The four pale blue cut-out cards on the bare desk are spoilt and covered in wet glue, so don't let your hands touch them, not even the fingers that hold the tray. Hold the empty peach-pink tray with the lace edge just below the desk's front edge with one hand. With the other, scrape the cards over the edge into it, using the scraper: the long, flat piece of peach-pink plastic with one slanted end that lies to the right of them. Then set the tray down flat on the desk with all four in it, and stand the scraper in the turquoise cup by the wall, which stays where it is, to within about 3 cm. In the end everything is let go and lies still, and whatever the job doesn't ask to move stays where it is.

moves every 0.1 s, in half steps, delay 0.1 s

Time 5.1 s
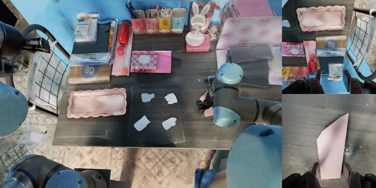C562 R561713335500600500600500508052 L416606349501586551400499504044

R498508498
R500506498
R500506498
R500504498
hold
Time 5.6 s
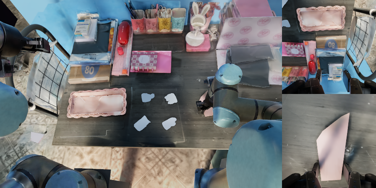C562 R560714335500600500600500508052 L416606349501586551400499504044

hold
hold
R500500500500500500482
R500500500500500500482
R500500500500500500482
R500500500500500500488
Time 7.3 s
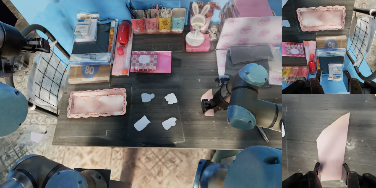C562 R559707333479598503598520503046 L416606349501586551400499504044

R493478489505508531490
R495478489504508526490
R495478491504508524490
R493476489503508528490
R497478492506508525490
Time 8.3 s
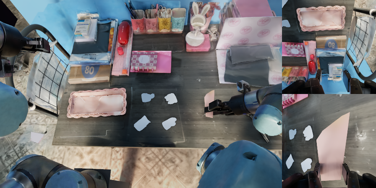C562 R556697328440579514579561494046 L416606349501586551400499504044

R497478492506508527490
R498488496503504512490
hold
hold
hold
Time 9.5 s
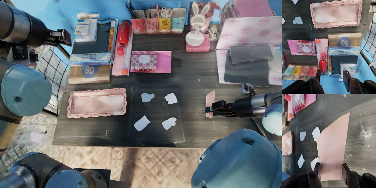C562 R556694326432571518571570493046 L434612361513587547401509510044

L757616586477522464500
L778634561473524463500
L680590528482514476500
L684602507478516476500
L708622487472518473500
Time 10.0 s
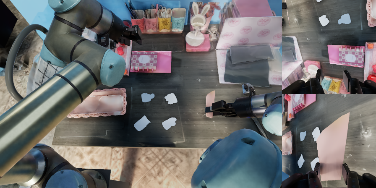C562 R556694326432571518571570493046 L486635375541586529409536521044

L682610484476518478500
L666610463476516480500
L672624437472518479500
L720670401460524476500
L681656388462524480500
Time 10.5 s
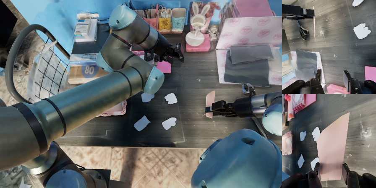C562 R556694326432571518571570493046 L530663367559580503421557523044

L643638386465520485500
L606614395471518489500
L572584414479512492500
L541552445486508495500
L516524475494504497500
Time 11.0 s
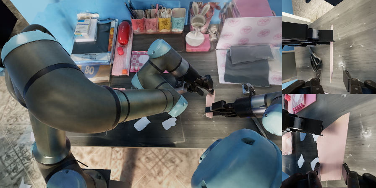C562 R556694326432571518571570493046 L558690344566571476431570519044

L503508494
hold
hold
hold
L500500500500500500460
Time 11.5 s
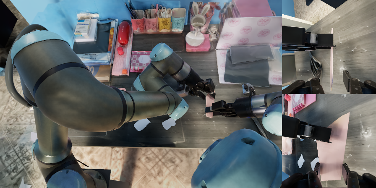C562 R556694326432571518571570493046 L559692342566570474432571518044

L500500500500500500460
L500500500498500500460
L500500500500500500473
L500500500500500500487
hold
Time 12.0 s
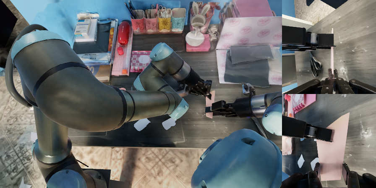C562 R556694326432571518571570493046 L559692342566570474432571518003

hold
hold
R498500500500500500519
R500500500500500500519
R508492499500500500519
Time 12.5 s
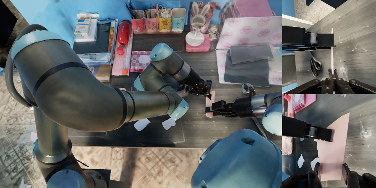C562 R556694326432571518571570493050 L559692342566570474432571518002

R516484495500500500510
R525476494
R525476494
R524476496
R523478494
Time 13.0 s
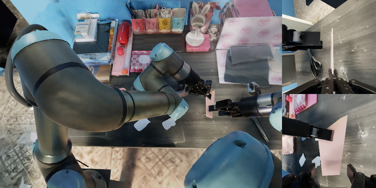C562 R560690325432571518571570493065 L559692342566570474432571518002

R523478494
R516486495
R508494499
hold
hold
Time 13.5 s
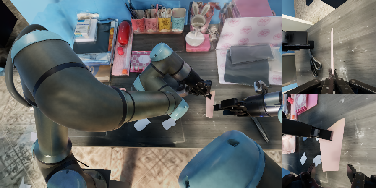C562 R563686325432571518571570493065 L559692342566570474432571518002

L489498511498496504498
L462494541497484510498
L418486583494466520498
L369478619491450527498
L317472638485438535498
L271466638482428539498
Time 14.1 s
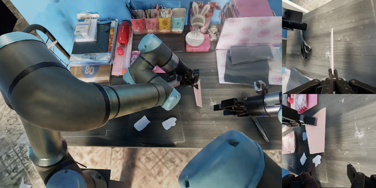C562 R563686325432571518571570493065 L542689358561578485421561498002

L232460622480420542498
L204456594480416544498
L305472551487446529498
L299468526488446527498
L275464502485440529498
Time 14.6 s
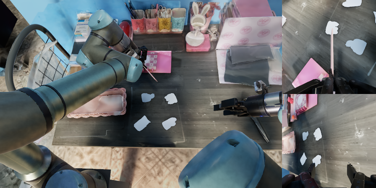C562 R563686325432571518571570493065 L488681379539592501422533447002

L202450483478422538498
L241454456481432534498
L286460446483442529498
L340466447488456521498
L401480463493472513498
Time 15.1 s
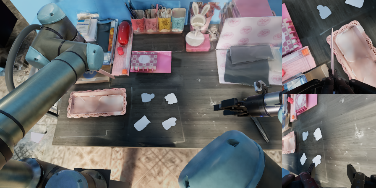C562 R563686325432571518571570493065 L433672373514599501454507412002

L457490482497488506498
L490498497
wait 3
R498502500498498500500
R496502500498492498500
R490506501499482492500
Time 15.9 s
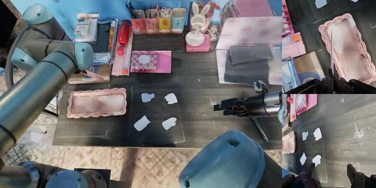C562 R563687324432571517571570493065 L424670369510600500462504408002

R486508503499472488500
R479512506499464484500
R473514512500456480500
R466516517502450476500
R460518524505444472500
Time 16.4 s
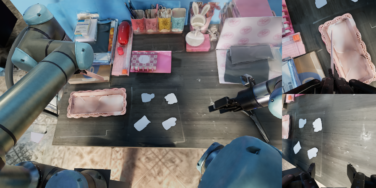C562 R559689326439579500578561513065 L424670369509600500462504408002

R451520534507442470500
R438524543509438469500
R423526549511436469500
R405526554515434469500
R386526556519434470500
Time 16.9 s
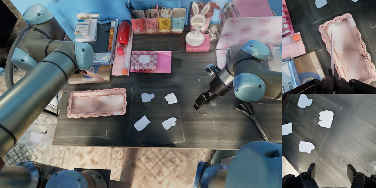C562 R545694335464592482574540554065 L424670369509600500462504408002

R367526552523436472500
R349524545524438474500
R332524533526440478500
R321522520528442482500
R319522504530446485500
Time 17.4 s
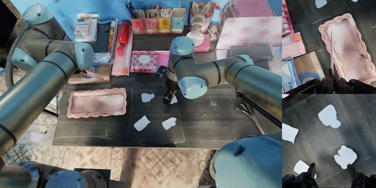C562 R517699345490599488547515587065 L424670369509600500462504408002

R320518488529450489500
R328518474527456490500
R341514463523462494500
R361512459520468496500
R385510459516474497500
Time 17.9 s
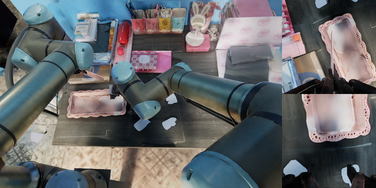C562 R474703341500599510509490599065 L424670369509600500462504408002

R415508466512480499500
R448506477506488499500
R479502488502494500500
R494502497
hold
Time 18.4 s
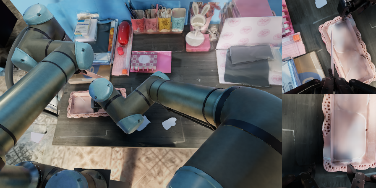C562 R459704336500599517497483598065 L424670369509600500462504408002

hold
hold
R488504499500500500474
R476508498500500500474
R468510495500500500475
R472510495500500500490
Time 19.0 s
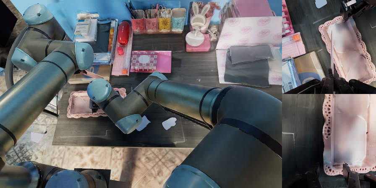C562 R457705336499599517497483598044 L424670369509600500462504408002

R474508496
R476508496
R478506496
R482506496
R484506499
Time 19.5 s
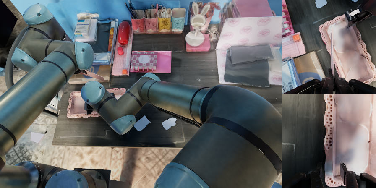C562 R451707335499599517497483598039 L424670369509600500462504408002

R484506497
R486506497
R490502497
R494506499
R494506499
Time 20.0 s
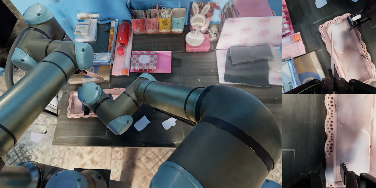C562 R448708335499599517497483598039 L424670369509600500462504408002

R494510497
R492508499
R494508499
R494506499
R496506498
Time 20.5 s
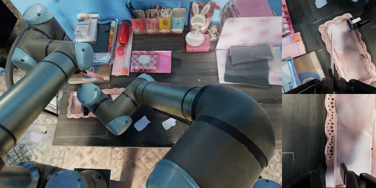C562 R447709335499599517497483599039 L424670369509600500462504408002

R494506497
R496506500
R496504500
R496504500
R496504500
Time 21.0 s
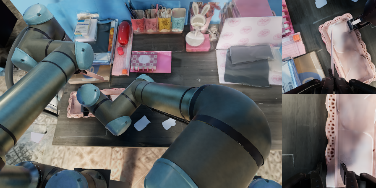C562 R447711335499599517497483599039 L424670369509600500462504408002

R494506497
R496506498
R494506499
R496504500
R496504500
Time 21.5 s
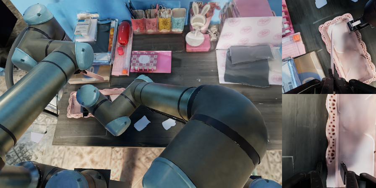C562 R446712335499599517497483599039 L424670369509600500462504408002

R498502498
hold
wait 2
R498502500500500500461
R498500500500500500461
R500500500500500500463
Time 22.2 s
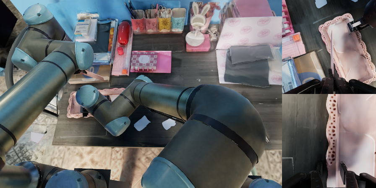C562 R445712334499599517497483598031 L424670369509600500462504408002

R500500500500500500478
R505500488500498500492
R508500477500498500494
R511500467500496500494
R511500467500498500494
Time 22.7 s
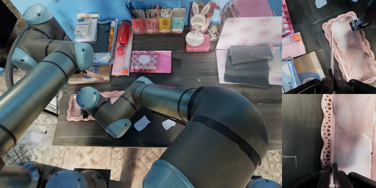C562 R446712332499598517497483598007 L424670369509600500462504408002

R511500467500496500494
R511500467
R511500467
R511500469500498498494
R511502469500496498494
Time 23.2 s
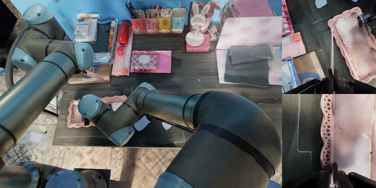C562 R448712325499598518495482598007 L424670369509600500462504408002

R511502469
R513502467498496500494
R513500467
R511500467498496500494
R511500465
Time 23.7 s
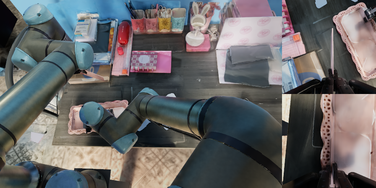C562 R451712319499599517492483598007 L424670369509600500462504408002

R511502467500496500494
R511502469
R511502471500496500494
R511502469
R511502467500496500494
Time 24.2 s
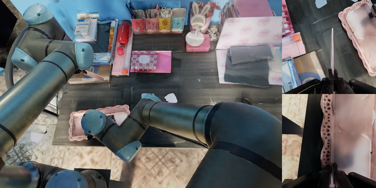C562 R453712312498598517490482598006 L424670369509600500462504408002

R511502465
R513502465500496500495
R513502465
R513502467498496500495
R511502469
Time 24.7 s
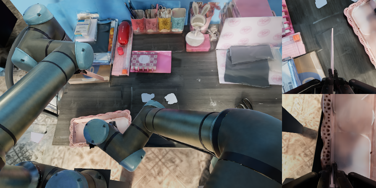C562 R455712306497598518487482598006 L424670369509600500462504408002

R511502471
R509502473500498500495
R510502475
R508502479500496498495
R508502481
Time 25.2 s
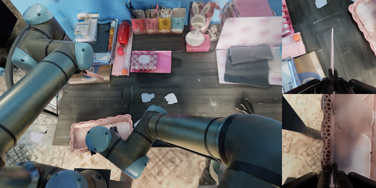C562 R457712299497598518486482597006 L424670369509600500462504408002

R508502483
R508502483
R507502485
R505502484498498500495
R507502487
